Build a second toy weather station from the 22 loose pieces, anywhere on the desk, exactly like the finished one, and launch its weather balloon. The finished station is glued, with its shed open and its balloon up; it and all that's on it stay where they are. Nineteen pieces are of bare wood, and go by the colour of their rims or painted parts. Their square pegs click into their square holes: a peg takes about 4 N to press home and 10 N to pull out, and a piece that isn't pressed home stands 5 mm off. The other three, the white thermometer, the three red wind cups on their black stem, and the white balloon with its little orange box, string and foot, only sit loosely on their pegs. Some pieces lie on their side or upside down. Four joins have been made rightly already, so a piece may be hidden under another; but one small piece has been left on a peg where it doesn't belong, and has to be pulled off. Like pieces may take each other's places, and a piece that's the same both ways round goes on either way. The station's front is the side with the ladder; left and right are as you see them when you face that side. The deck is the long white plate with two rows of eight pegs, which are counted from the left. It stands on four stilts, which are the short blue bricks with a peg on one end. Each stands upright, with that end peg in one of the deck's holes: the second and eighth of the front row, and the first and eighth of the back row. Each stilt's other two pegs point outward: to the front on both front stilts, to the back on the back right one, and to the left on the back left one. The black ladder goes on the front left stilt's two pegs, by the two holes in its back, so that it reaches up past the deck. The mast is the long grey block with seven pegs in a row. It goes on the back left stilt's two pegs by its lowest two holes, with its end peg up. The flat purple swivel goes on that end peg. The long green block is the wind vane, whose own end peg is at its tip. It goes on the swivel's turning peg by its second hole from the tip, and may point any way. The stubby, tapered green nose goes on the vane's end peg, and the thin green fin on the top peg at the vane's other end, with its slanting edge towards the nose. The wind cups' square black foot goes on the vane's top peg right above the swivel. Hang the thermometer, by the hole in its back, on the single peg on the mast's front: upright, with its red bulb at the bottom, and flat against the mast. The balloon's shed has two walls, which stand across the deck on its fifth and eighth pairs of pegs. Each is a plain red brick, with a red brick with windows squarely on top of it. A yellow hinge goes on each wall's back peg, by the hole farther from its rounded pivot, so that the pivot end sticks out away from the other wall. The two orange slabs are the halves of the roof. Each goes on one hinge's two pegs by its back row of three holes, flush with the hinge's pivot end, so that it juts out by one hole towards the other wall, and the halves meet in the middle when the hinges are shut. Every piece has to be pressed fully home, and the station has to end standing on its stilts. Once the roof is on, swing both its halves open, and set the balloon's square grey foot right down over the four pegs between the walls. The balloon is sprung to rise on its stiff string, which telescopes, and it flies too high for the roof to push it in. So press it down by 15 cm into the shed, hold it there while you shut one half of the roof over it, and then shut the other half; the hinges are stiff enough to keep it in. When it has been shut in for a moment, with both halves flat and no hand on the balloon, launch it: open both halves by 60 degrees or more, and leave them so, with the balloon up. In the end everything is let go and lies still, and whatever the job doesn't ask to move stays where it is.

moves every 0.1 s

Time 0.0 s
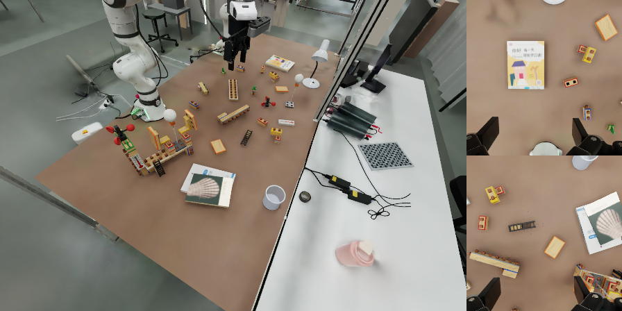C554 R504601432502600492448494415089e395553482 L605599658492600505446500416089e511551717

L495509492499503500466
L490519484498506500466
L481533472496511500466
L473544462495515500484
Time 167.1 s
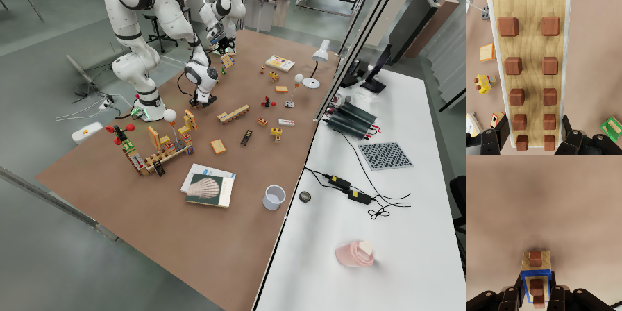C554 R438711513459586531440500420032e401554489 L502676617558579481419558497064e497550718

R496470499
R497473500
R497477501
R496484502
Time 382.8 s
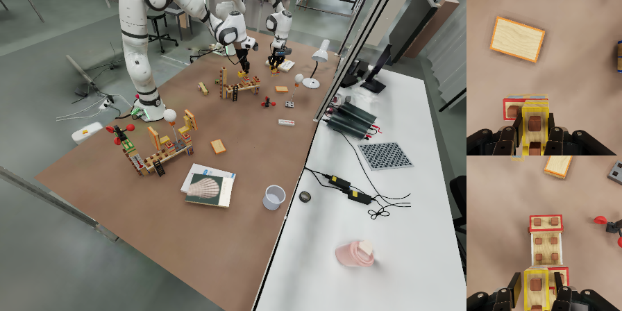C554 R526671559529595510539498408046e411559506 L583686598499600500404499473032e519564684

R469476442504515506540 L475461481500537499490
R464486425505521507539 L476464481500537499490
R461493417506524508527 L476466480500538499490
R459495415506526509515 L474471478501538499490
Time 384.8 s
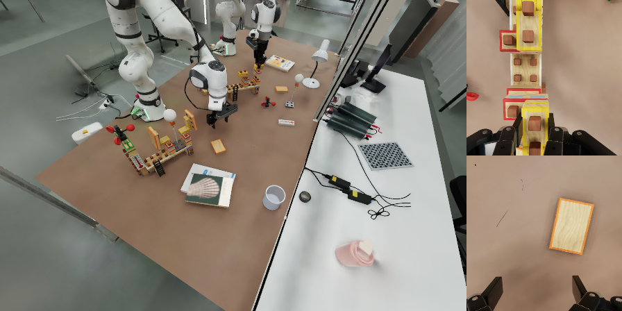C554 R486694440503600500419502441085e401554481 L548671572498600502459497591032e514564681

R490532443501523503500 L502506490
R496530458501517502500 L502506490
R499529470501512501500 L502507490
R503520484501507500500 L502507490
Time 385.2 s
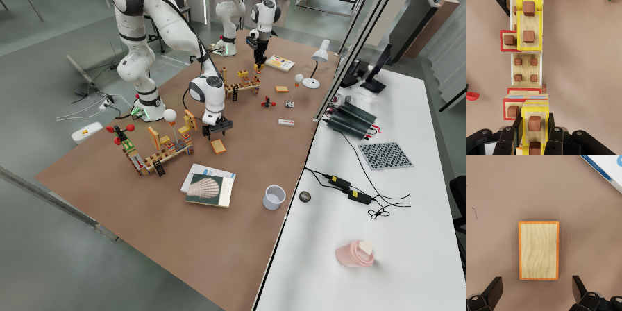C554 R482703427500600499410499456085e410558477 L548670572498600502459497591032e514564681

R505511493501504500500 L502507490
R506503498 L502507490
R507498500 L502507490
R506497501 L501507491
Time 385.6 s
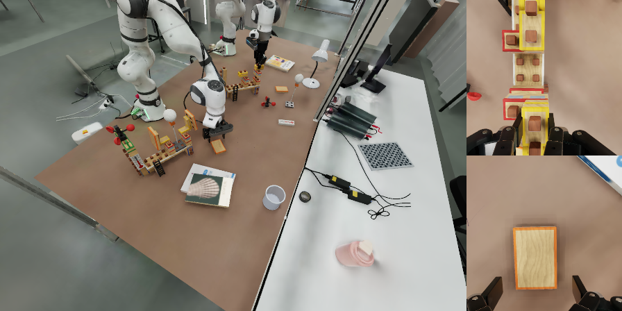C554 R482705425499600499410498457085e413560477 L548671571499600501460499592032e514565680

R505497502 L500506493
R504498502 L501503496
R504498502 L501501499
R504498502 L502499501
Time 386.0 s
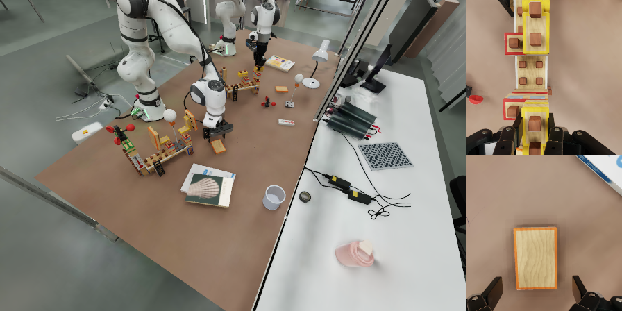C554 R483705425499600499410498457085e413560477 L548673569499600501461499592032e514566679

R504498502 L502498502
R504498502 L502498502
R503498502 L502498502
R502499502 L501498502
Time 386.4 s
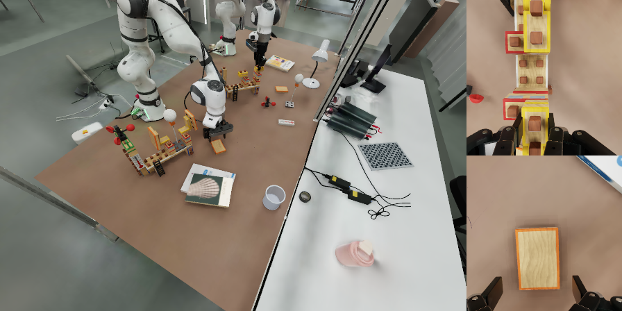C554 R483705425500600499409500459085e413560477 L548673569499600501460499592032e514566678

R501499502 L500498502
L499498502
L499498502
L499498502
L499498502
L499498502
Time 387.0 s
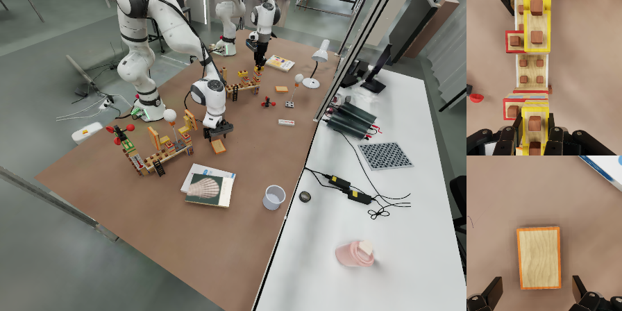C554 R484705426500600500409500459085e413560477 L548673569500600501460499592032e514566678

L499498502
L499498502
L499499502
L499500502
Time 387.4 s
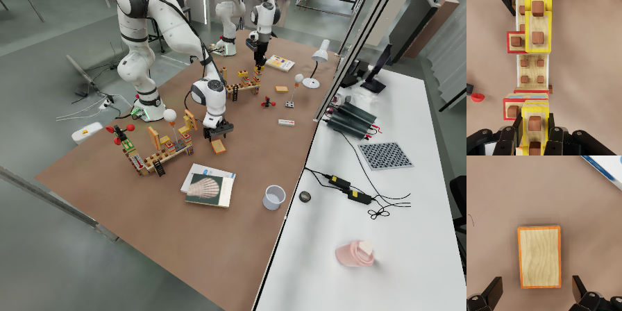C554 R484705426500600500409500458085e413560477 L548672569500600501460499592032e514566679

L499500502
L499501502
L499501502
L500501503
L500503502
L500506502
L500506502
L500506502
L500505501
L500505501
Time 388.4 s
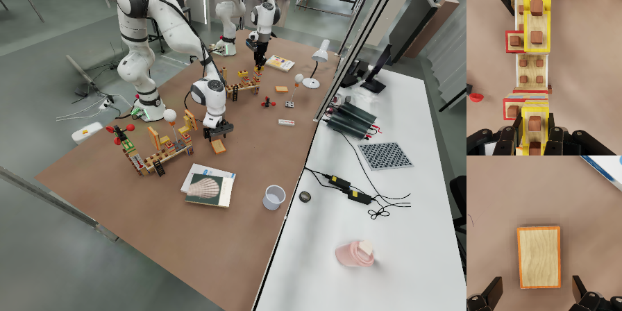C554 R484705426500600500409500458085e413560477 L548672569500600501460499592032e514566679

L500505500
L500506500
L501506500
L501506499
L501506499
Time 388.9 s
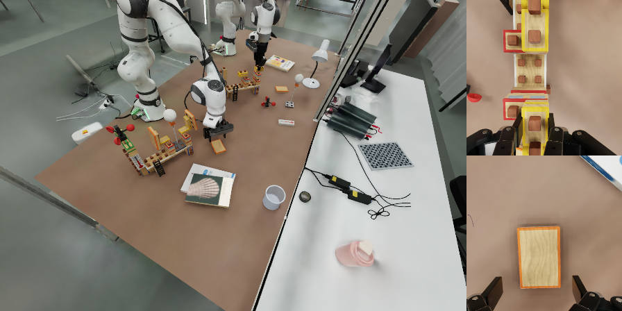C554 R484705426500600500409500458085e413560477 L548673570499600502460498592032e514566679

L501506498
L501506498
L501506497
L501506497
L501506497
L501506497
L502506497
L502506496
L501506496
L501506496
L501506496
L500506496
L500506496
L500506497
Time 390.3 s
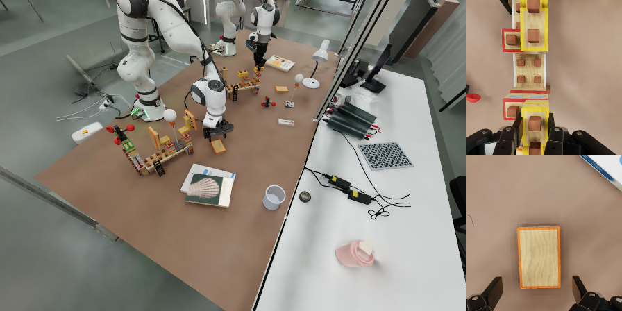C554 R484705426500600500409500458085e413560477 L548674570499600501460499592032e514566679

L500505497
L500504498
L500504498
L500504498
L501504499
L501504498
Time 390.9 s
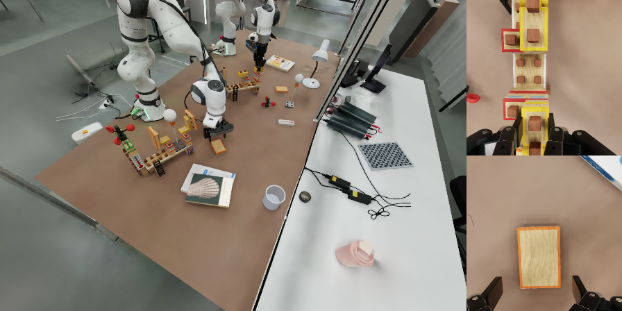C554 R484705426500600500409500458085e413560477 L548674570499600501460499592032e514566678

L502503499
L502503499
L502503498
L502504498
L501504497
L501505498
L501506498
L501506498
L501506498
L501506498
L501506498
L500506498
L500504499
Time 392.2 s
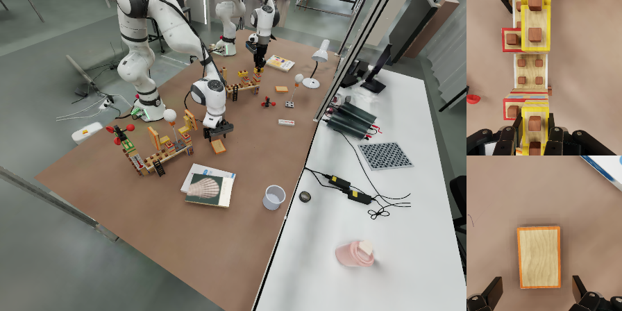C554 R484705426500600500409500458085e413560477 L548676569500600501460499592032e514566678

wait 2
L500502500
L500505500
L500510500
L500515500
L500518501
L500521501
L500519501
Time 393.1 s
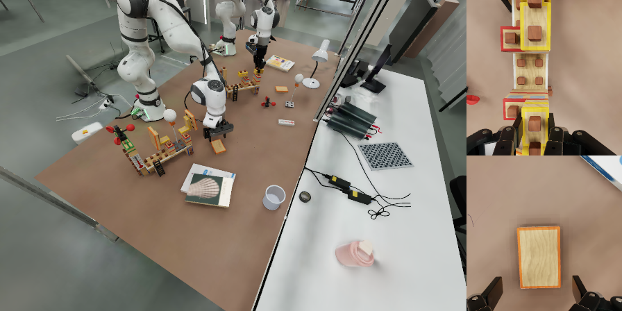C554 R484705426500600500409500458085e413560477 L548677569500600500460500592032e514567678

L500516501
L499516501
L499516501
L499510501
L500504500
L500501500
L500499500
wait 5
L500500500
L500500500500500500514
L500500500500500500513
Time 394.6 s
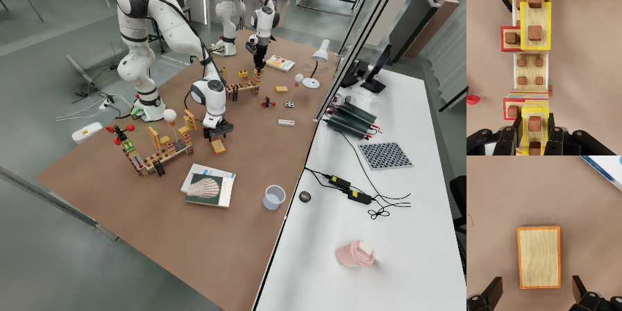C554 R484705426500600500409500458085e413560477 L548677569500600500460500592034e514567678

L500500500500500500513
L500500500500500500508
hold
L501498499
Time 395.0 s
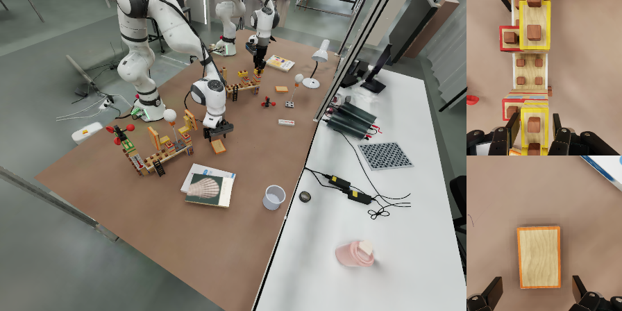C554 R484705426500600500409500458085e413560477 L548678569500600501460499592045e514567677

L501498499
L501498499
L501498499
L501498499
L501498499
L501488499
L501478499
L506469501
L511463504500502500500
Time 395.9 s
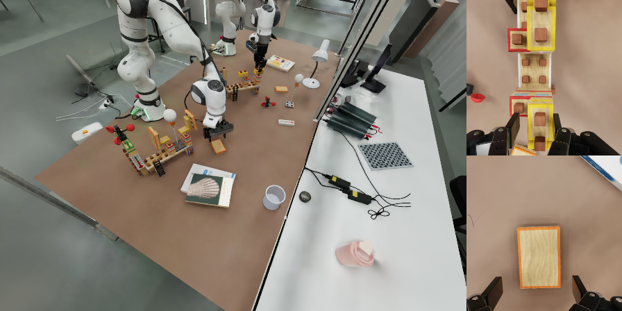C554 R484705426500600500409500458085e413560477 L549673568500600500460500591045e514567678

L530468508501505500540
L548476511501508500540
L566492513501511501539
L576504512501513501526
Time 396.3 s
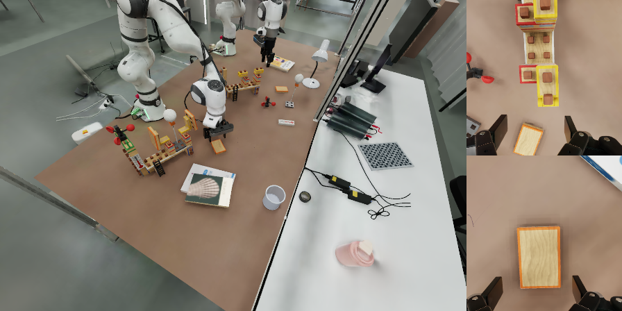C554 R484705426500600500409500458085e413560477 L563666571501600500465501594079e518567679

L576523509501514501513
L572538504501515502500
L563552500501515502500
L558559496500515502500
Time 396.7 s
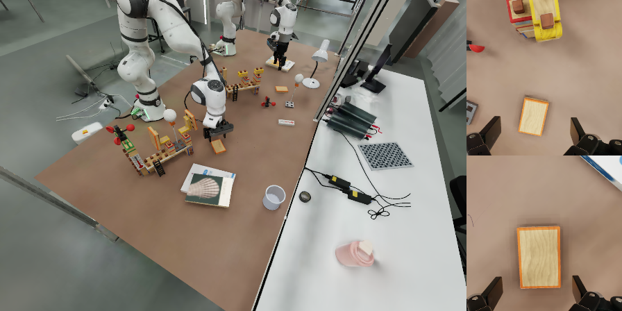C554 R484705426500600500409500458085e413560477 L586676576501600501478499598085e527573676

L554563494499514501500
L551563494499514501500
L546557494499513501500
L541550494498512501500
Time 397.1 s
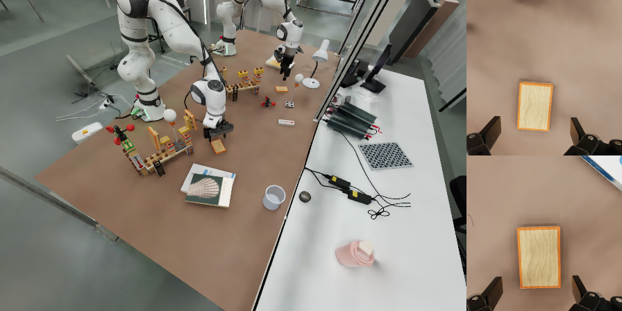C554 R484705426500600500409500458085e413560477 L601695577500600502490498599085e536584670

L531541493498509500500
L522534492498507500500
L511521492498505500500e514520496
L505510492498504501500
